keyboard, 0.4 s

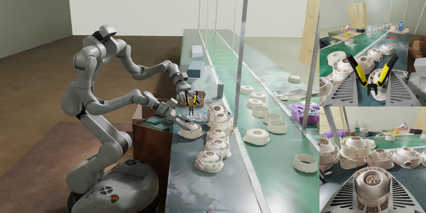R 196 764 1731, 85 47 -24, -28 2 -96, 95. L 210 639 1825, 35 46 -82, -92 1 -39, 88. Camera 824, 0 34 94, 100 0 0

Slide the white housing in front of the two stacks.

R> d1 r2 w19 q16 x24 L> a1 r1 w1 k2 q12 l1 z5
